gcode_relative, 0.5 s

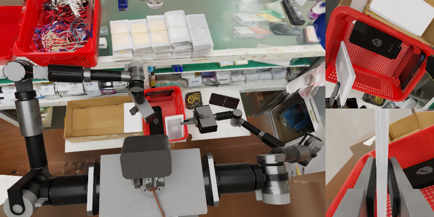R 310 -151 125, -9 100 -1, 91 8 -40, 8. L 322 37 291, 7 1 -100, 88 47 7, 82. Camera -33 -34 1250, 36 -2 -93, -7 -100 -1

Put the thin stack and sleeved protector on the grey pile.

T1 G91 G1 X30.6 Y1.3 Z59.0 A-0.3 B5.4 C-0.4 S0.0
